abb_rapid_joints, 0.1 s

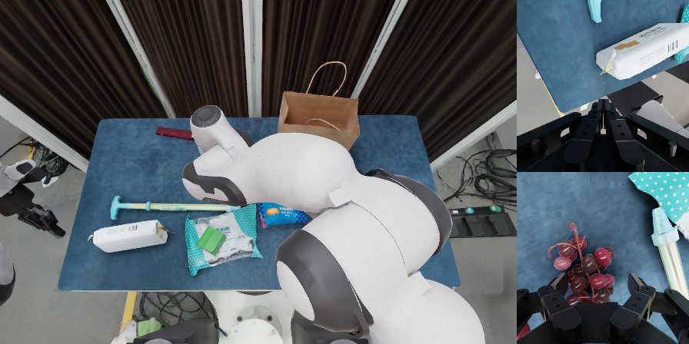R joints 19 37 15 -105 -13 140 110, 538 89 33, -2 -1 -100, -91 41 2, 76. L joints 5 17 35 -120 -10 99 14, 332 505 151, -42 -38 -82, -11 -88 46, 1. Camera 182 -27 874, 40 1 -91, 0 -100 -1
T_ROB_R: MoveAbsJ [18.7,37.4,14.5,-105.4,-13.4,139.7,109.6], vmax, fine, tool0;
T_ROB_R: g_MoveTo 76.1;
T_ROB_L: MoveAbsJ [4.9,17.4,35.2,-119.9,-9.8,99.3,13.8], vmax, fine, tool0;
T_ROB_L: g_MoveTo 1.2;

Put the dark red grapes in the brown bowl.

T_ROB_R: MoveAbsJ [19.1,38.5,14.0,-104.6,-14.2,141.2,110.0], vmax, fine, tool0;
T_ROB_R: g_MoveTo 35.4;
T_ROB_L: g_MoveTo 0.0;
